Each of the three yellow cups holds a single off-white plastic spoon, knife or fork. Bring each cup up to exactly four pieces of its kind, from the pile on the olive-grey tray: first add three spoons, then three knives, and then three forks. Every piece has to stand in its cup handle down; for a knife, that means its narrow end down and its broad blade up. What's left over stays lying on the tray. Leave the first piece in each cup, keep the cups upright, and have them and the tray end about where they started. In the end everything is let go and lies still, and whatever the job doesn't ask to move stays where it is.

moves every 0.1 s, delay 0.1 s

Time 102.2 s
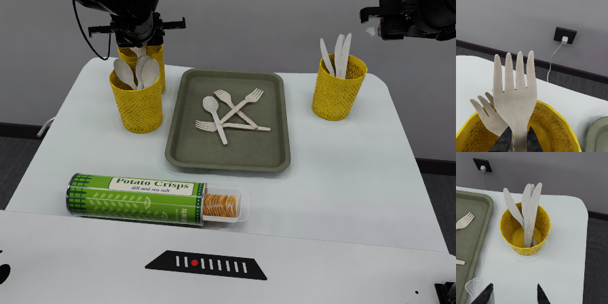C548 R571569375490572569599501514030 L466602418484567573598500521010

L502505500
L501506500
L501505500
L501502500
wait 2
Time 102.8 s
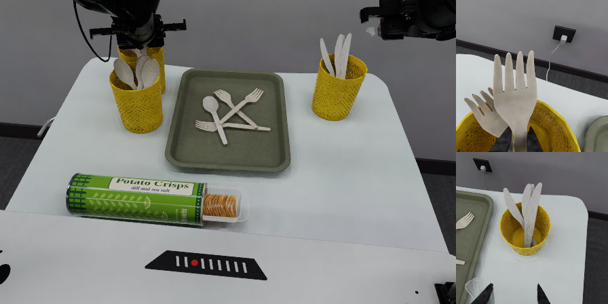C548 R571569375490572569599501514030 L466603418485567572598500520010

L500501500499500500522
L500501500499500500522
L500501500500500500517
hold
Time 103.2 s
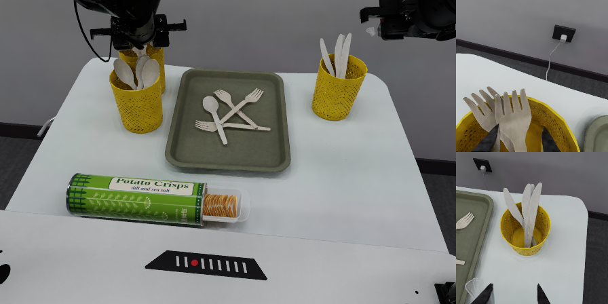C548 R571569375490572569599501514030 L466603418485568572598500520029

hold
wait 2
L500492495498500500500
L501483490
L503471484496500499500
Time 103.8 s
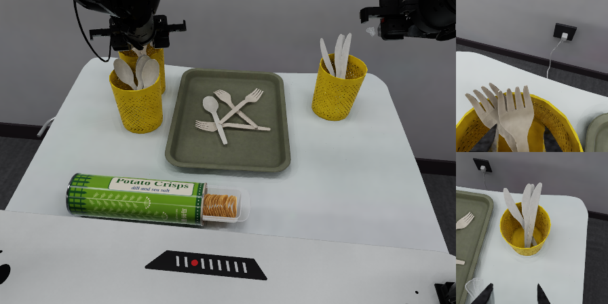C548 R571569375490572569599501514030 L466603417485569571598501520031

L505462482496500498500
L508468481495501499500
L510475483494502500500
L514487486493504501500
